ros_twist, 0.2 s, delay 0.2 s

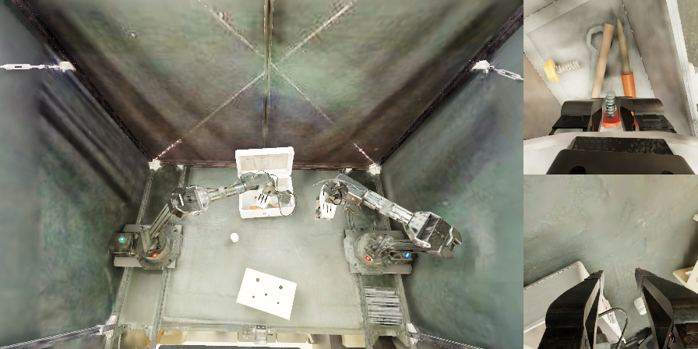R 116 -224 181, -28 16 -95, -93 19 31, 32. L 219 4 67, -3 4 -100, -95 32 4, 11. Camera -175 8 1137, 44 0 -90, 2 -100 1

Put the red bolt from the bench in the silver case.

right_twist: {linear: {x: 0.000, y: 0.000, z: 0.000}, angular: {x: 0.00, y: 0.00, z: 0.00}}
right_gripper: {position: 0.033}
left_twist: {linear: {x: -0.001, y: 0.001, z: -0.019}, angular: {x: 0.00, y: 0.00, z: 0.00}}
left_gripper: {position: 0.000}
